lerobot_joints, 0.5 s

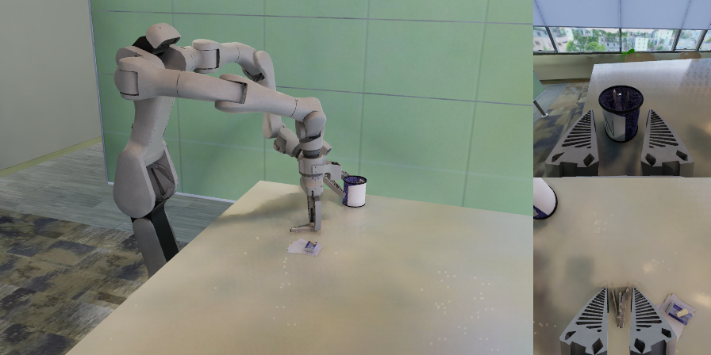R joints 17 3 -114 -49 142 -61 -35, 513 59 28, 6 4 -100, 54 -84 -1, 53. L joints -18 74 156 -100 -80 -42 16, 577 337 53, 87 -24 -42, -26 -96 0, 119. Camera 967 -1668 838, -32 88 -34, 94 34 0
{"right_j1.pos": 17.2, "right_j2.pos": 3.0, "right_j3.pos": -113.7, "right_j4.pos": -48.7, "right_j5.pos": 141.8, "right_j6.pos": -61.0, "right_j7.pos": -35.1, "right_grip.pos": 44, "left_j1.pos": -17.7, "left_j2.pos": 73.8, "left_j3.pos": 156.1, "left_j4.pos": -100.5, "left_j5.pos": -80.2, "left_j6.pos": -42.1, "left_j7.pos": 15.6, "left_grip.pos": 99}

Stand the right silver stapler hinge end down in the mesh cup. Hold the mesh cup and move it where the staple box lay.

{"right_j1.pos": 16.3, "right_j2.pos": 3.6, "right_j3.pos": -114.0, "right_j4.pos": -47.8, "right_j5.pos": 140.5, "right_j6.pos": -60.5, "right_j7.pos": -34.4, "right_grip.pos": 39, "left_j1.pos": -16.2, "left_j2.pos": 71.6, "left_j3.pos": 154.6, "left_j4.pos": -99.0, "left_j5.pos": -82.1, "left_j6.pos": -42.5, "left_j7.pos": 15.4, "left_grip.pos": 94}
